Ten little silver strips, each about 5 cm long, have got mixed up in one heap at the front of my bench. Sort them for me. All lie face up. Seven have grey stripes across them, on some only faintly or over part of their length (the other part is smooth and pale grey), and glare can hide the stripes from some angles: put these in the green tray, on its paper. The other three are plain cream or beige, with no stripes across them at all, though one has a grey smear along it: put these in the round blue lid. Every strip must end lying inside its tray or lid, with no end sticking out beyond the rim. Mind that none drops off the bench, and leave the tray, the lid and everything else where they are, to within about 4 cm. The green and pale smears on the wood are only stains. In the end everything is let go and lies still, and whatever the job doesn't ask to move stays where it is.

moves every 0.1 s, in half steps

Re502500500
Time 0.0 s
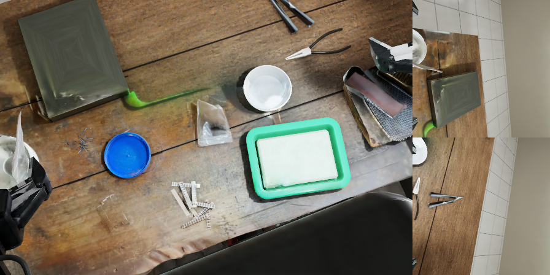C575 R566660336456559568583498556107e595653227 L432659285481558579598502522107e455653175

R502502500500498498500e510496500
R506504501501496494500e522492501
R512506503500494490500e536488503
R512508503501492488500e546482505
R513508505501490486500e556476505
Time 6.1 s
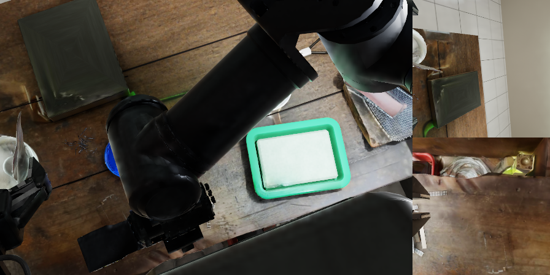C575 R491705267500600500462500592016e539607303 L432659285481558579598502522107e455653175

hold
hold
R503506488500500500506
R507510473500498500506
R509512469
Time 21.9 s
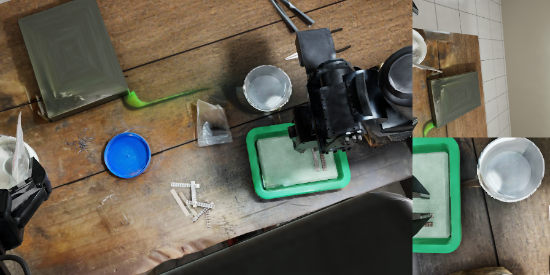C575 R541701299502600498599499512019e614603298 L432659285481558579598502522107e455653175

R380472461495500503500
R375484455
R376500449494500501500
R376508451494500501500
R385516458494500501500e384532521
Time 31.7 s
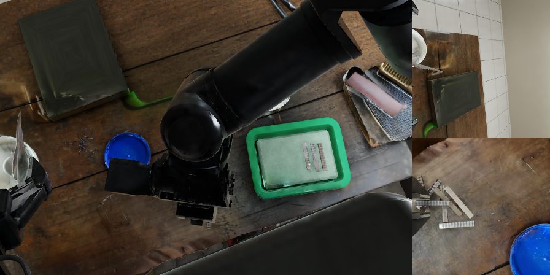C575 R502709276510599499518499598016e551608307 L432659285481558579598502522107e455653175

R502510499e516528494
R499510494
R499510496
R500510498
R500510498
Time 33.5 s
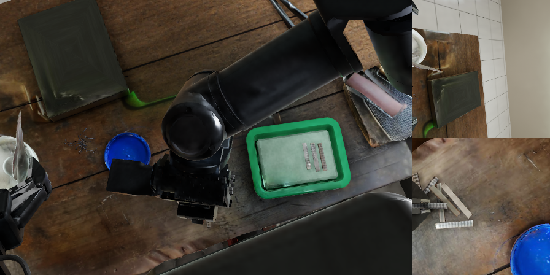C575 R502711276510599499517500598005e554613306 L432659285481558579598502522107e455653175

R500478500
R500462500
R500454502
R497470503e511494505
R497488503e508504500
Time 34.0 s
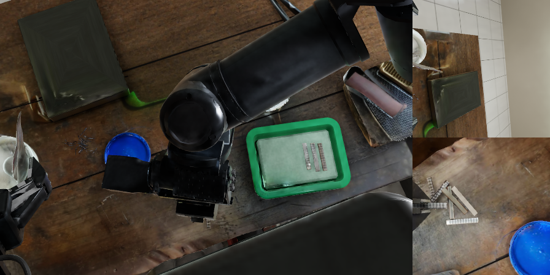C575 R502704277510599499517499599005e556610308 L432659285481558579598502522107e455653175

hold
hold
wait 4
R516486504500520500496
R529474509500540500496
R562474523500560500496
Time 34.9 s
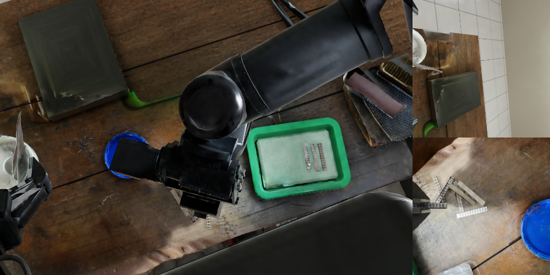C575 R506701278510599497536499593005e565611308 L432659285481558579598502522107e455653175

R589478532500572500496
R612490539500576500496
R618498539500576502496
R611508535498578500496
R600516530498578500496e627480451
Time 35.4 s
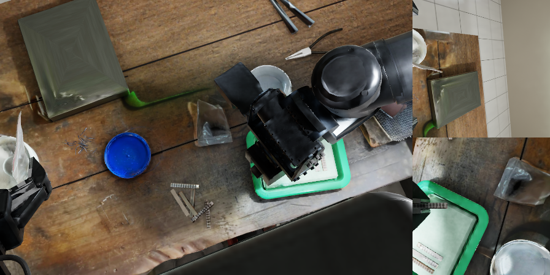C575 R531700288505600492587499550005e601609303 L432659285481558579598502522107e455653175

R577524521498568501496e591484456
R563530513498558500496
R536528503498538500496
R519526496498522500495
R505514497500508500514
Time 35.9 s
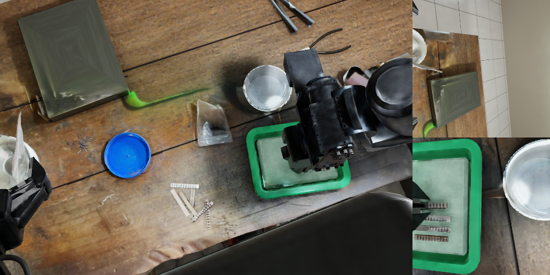C575 R541706291501600490599500515006e614608296 L432659285481558579598502522107e455653175

R502506499500502500512
R500502498500500500509
hold
hold
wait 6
R486480497502494500500
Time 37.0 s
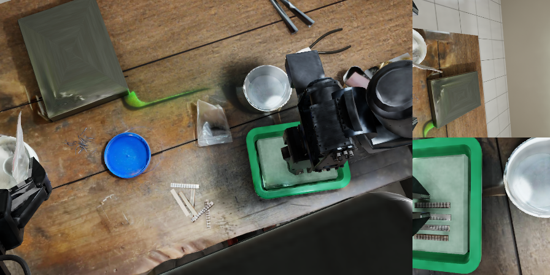C575 R541706291502600491599499515016e613608297 L432659285481558579598502522107e455653175

R475460492504486501500
R429456481505478503506
R392462472505472503506
R365480461505468505500
R362498458505468505500
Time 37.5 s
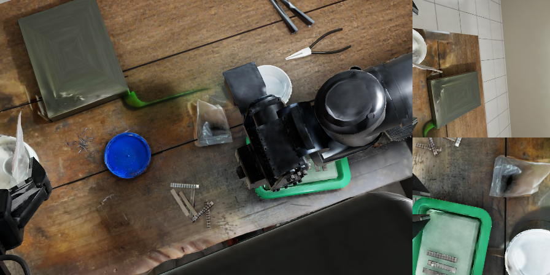C575 R520699284502600495594500535021e598612303 L432659285481558579598502522107e455653175

R370516460505470503500e358522534
R377524462505470503500e357514523
R406530473508472502500
R427534478506476501500
R458534486504486501500
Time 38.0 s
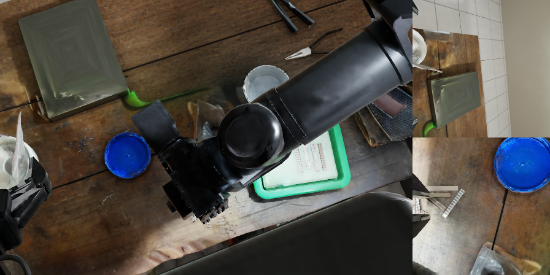C575 R496706277500600500584500555021e570617307 L432659285481558579598502522107e455653175

R480528491502492500500
R495516497e484498500
R498506500e489494502
hold
hold
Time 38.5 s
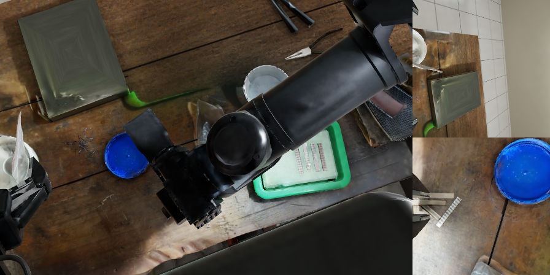C575 R495709276500600500582500557021e566617306 L432659285481558579598502522107e455653175

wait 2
R500504500
R500508500
R500512498
R501510496
R501510496
R500510498
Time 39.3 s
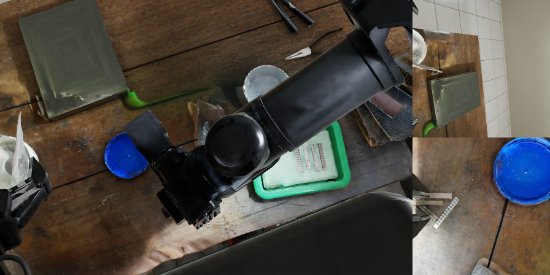C575 R495711276500600500582500557021e566618306 L432659285481558579598502522107e455653175

R500510500
R500510498
R502510499
R503512497
R502512499
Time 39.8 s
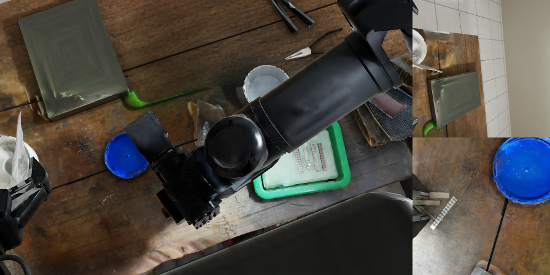C575 R494712276500600501582500557021e565619305 L432659285481558579598502522107e455653175

R500500500
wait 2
R502498500
R502496500
R502496500
hold
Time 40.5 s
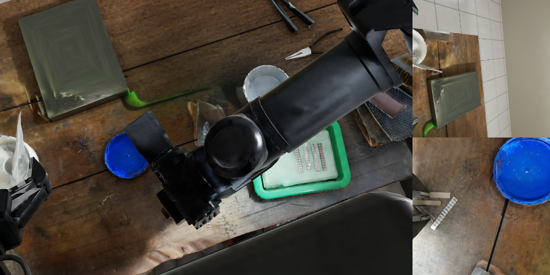C575 R495712276500600501582500557021e565618305 L432659285481558579598502522107e455653175

R502498500500500500479
R502498500500500500479
R500498500500500500488
hold
hold
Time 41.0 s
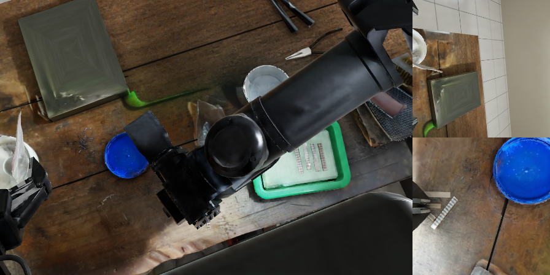C575 R495712276500600501582500557005e566618306 L432659285481558579598502522107e455653175

hold
R500490500
R500478500
R500464502
R500456502
R497472503
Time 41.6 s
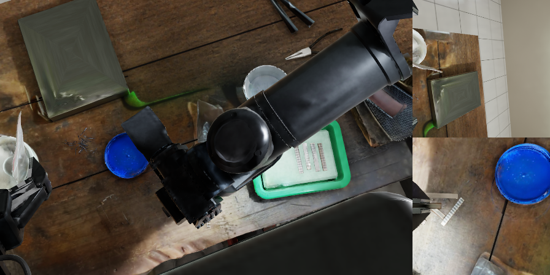C575 R495705276500600500582500557005e567616307 L432659285481558579598502522107e455653175

R497490503
hold
hold
R485494513500506500496
R468488523500510500495
R434492550502516500496
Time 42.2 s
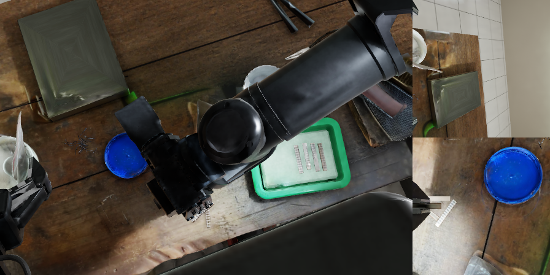C575 R491703279501600500585499553005e564615307 L432659285481558579598502522107e455653175

R412500565501518502495
R403510569501518502495
R409518562500518500496
R427524548500516500496
R444528538500514502495
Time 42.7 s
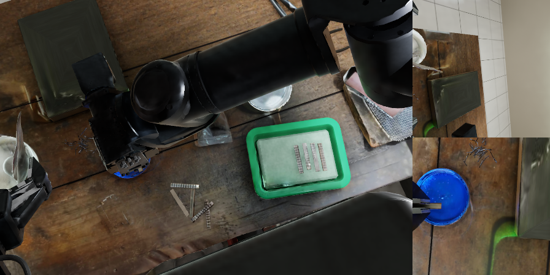C575 R471707295500600500592500539005e548615303 L432659285481558579598502522107e455653175

R467528519500510500496
R484526508500506500496
R493516496498502500514
R501510496500500500511
R499504496500500500509e503510495
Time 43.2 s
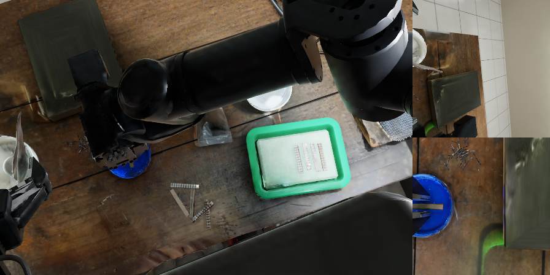C575 R467710297500600500594500535015e543617300 L432659285481558579598502522107e455653175

R501504496
hold
hold
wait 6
R505478497500496500500
R510458492500492500500
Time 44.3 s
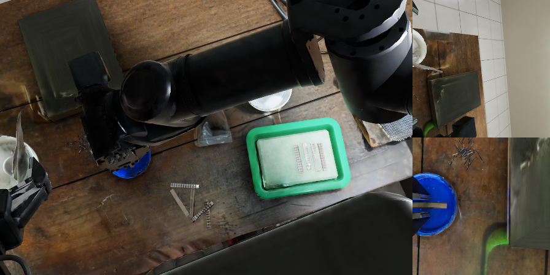C575 R468709296500600500593500537016e546618301 L432659285481558579598502522107e455653175

R537446468500488500500
R565448444500486500500
R579474431500484502500
R580500431500484502500
R570526441499486498500
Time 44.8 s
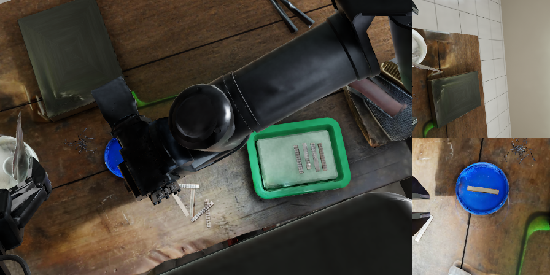C575 R484702282499600501588500548016e560616306 L432659285481558579598502522107e455653175

R554536454499488498500
R529534474498492500500
R514530485
R505516495
R501506494e493494502
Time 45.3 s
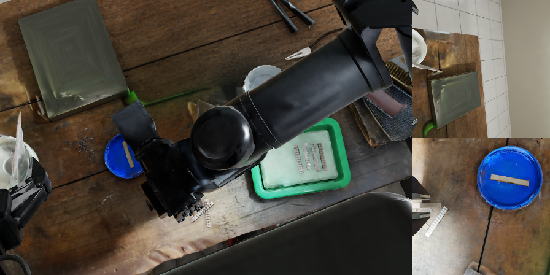C575 R489708278500600500585500552016e563619305 L432659285481558579598502522107e455653175

R499500496e493492502
hold
hold
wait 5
R500506500500496500500
R500510500
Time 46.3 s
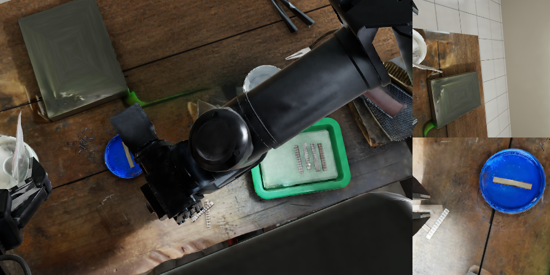C575 R489709277500600499585501553016e562618305 L432659285481558579598502522107e455653175

R502512500502494500500
R502510500
R502510500
R500512502
R500510500
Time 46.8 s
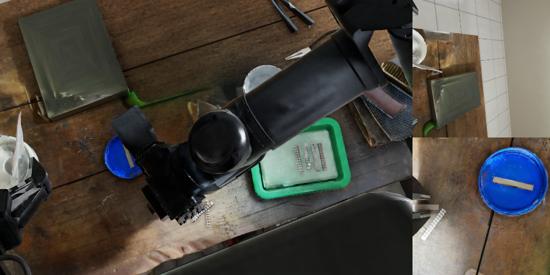C575 R489711277499600500584500555016e561619305 L432659285481558579598502522107e455653175

R502510499
R502510500
R502512500
R500512500
R500512500
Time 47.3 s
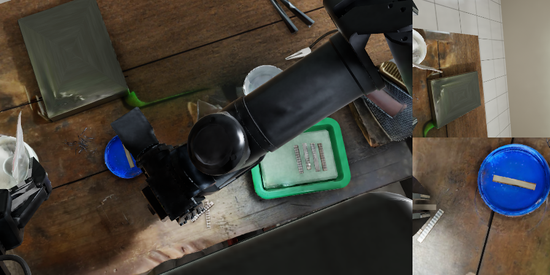C575 R489713277499600500583501555016e561619304 L432659285481558579598502522107e455653175

R502512500e504516491
R500500500
R500500500500500500500
R500498502
R500498502
hold
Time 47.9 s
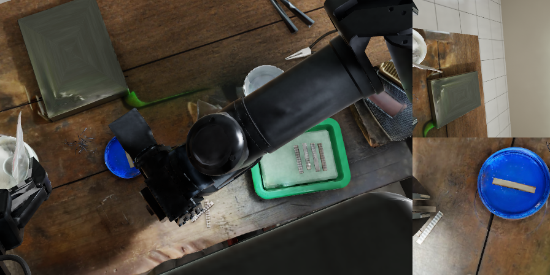C575 R488713277499600500583501556016e561621304 L432659285481558579598502522107e455653175

R500500502500500500484
R500500502500500500484
R501500502500500500492
R501500502500500500495
R501500502500500500495
R500500500500500500495
R500490500
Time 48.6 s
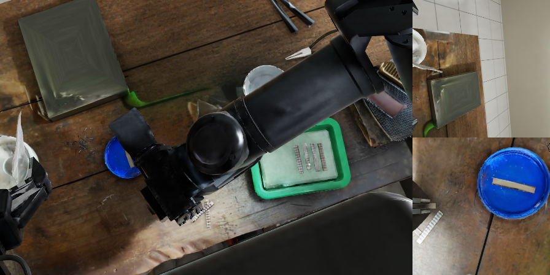C575 R488712277499600500583501556006e562620304 L432659285481558579598502522107e455653175

R500478500
R500462500
R500454502
R498470501
R498490501
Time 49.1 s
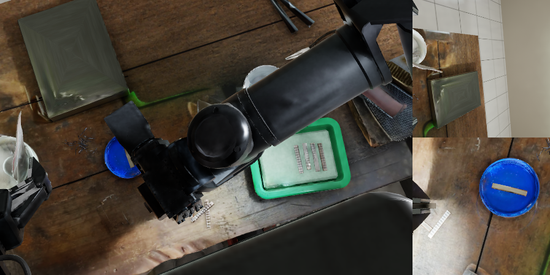C575 R488705277499600500583501556006e563618305 L432659285481558579598502522107e455653175

hold
hold
R487492511500506500495
R472486524500510502495
R441490549499514504495
R419498565497516505495
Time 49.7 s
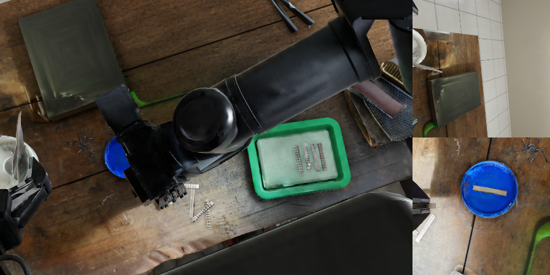C575 R481704284498600499587502550006e559617305 L432659285481558579598502522107e455653175

R413506571499518506495
R418512567499518506495
R437520548499514504495
R450526537499514504495
R469528517498508501495
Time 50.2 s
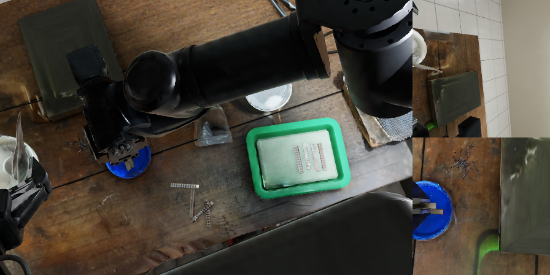C575 R465708298494600499593507537006e546617301 L432659285481558579598502522107e455653175

R484524506498504501495
R494514499498502500514
R501508496500500500511
R499502494500500500508
R499502496
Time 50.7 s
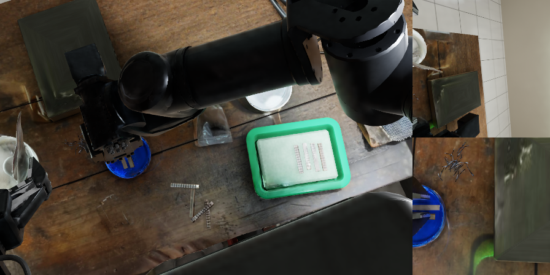C575 R463710298493600498593507536016e543618300 L432659285481558579598502522107e455653175

R502504499
hold
hold
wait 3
R505482495500506498500
R510464492500512498500
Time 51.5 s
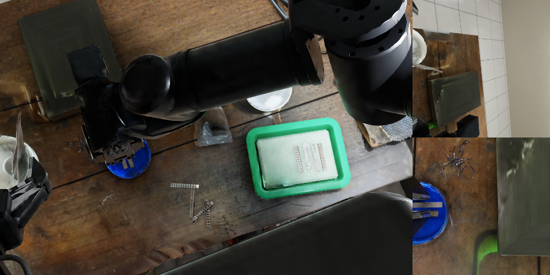C575 R465709297494600499594506533016e546619300 L432659285481558579598502522107e455653175

R535452474499520498506
R563448460500526498506
R585468438499526498500
R595486432499524498500
R590506435497524495500
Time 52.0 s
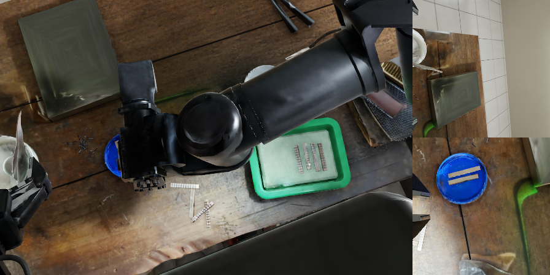C575 R481701287497600501599503510021e564621303 L432659285481558579598502522107e455653175

R583520440497526495500
R563530452499522496500e532510495
R551534461497518495500e515502497
R529526484500512498500
R512522493500508500500
